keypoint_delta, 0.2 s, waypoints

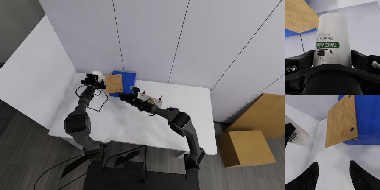R -119 912 550, -66 47 59, 66 74 15, 48. L -305 848 644, 1 45 89, -97 -22 12, 76. Camera 1090, 2 85 52, 100 -2 0

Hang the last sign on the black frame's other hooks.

R443557504519433538485466520 L454499511509496503506458518
